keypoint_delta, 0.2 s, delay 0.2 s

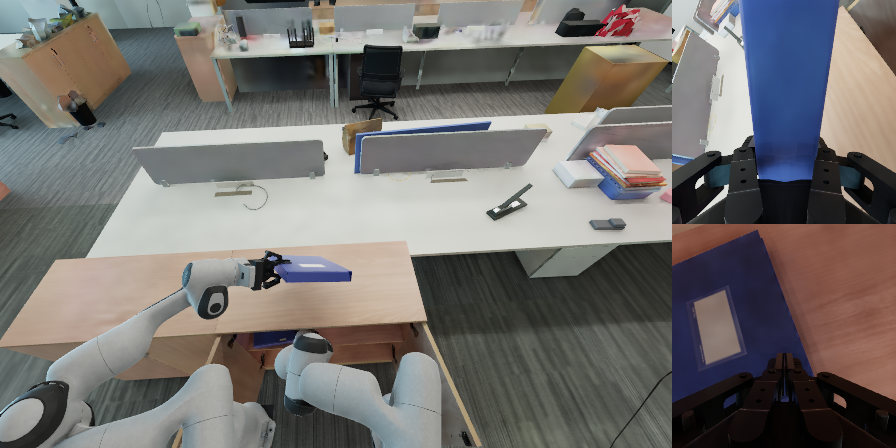R -178 1473 456, -6 87 49, 97 16 -17, 1. L -199 868 489, 74 56 38, -10 64 -76, 35. Camera 1558, -1 78 62, 100 2 0

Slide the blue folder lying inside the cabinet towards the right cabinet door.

R491519520511510484503506487 L500500500503477527497522473
